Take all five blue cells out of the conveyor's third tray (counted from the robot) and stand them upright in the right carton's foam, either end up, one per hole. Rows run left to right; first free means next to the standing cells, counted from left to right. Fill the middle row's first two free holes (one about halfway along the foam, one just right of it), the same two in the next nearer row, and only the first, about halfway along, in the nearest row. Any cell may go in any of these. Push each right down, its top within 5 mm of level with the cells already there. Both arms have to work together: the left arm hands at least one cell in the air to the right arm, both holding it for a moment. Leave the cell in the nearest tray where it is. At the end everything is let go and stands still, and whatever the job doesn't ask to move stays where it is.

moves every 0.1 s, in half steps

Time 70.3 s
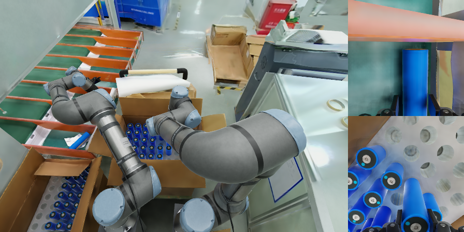C551 R498718389486598489569502427036 L384753484553585494584447491042

R500530500 L511506501
R500530500 L509504501
R500530500 L506500500
R500530500 L504498501
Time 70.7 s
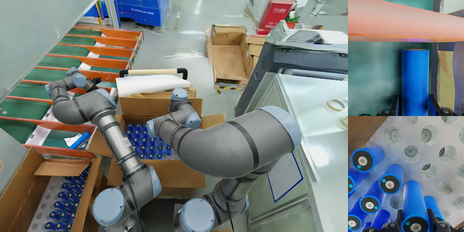C551 R498721389486598489569502427036 L384754484553585494584447491042

R500532500 L503496501
R500532500 L503496501
R500532500 L503496501
R500532500 L503496501
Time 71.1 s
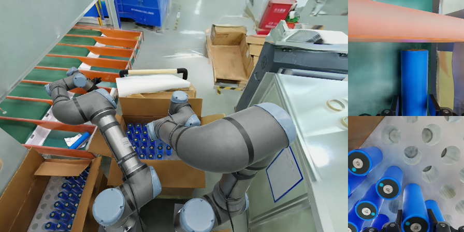C551 R498725389486598489569502427036 L385754484553585494584447491042

R500532500
R500530500
R500530500
R500530500
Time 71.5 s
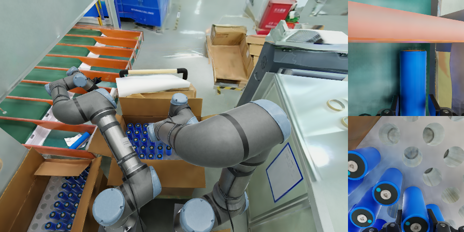C551 R498729389486598489569502427036 L385754484553585494584447491042

R500526500
R500524500
R500518500
R500512500
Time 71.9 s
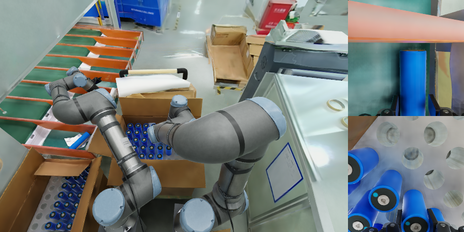C551 R498732389486598489569502427036 L385754484553585494584447491042

R500506500
hold
hold
hold
